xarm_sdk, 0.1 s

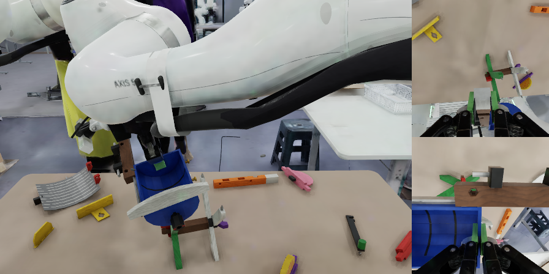R 457 91 244, 28 -16 -95, 92 33 22, 5. L 594 207 281, -21 -30 -93, 27 -93 24, 23. Camera -90 -28 567, 90 3 -44, 3 -100 -2
right.set_servo_cartesian([456.8, 90.8, 243.6, 167.0, 13.8, 106.4])
right.set_gripper_position(50)
left.set_servo_cartesian([594.1, 206.6, 280.5, 165.8, 16.1, 12.1])
left.set_gripper_position(226)

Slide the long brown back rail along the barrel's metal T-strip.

right.set_servo_cartesian([456.9, 90.8, 243.7, 167.0, 13.8, 106.4])
right.set_gripper_position(3)
left.set_servo_cartesian([572.0, 199.5, 275.6, 165.7, 16.1, 12.1])
left.set_gripper_position(3)
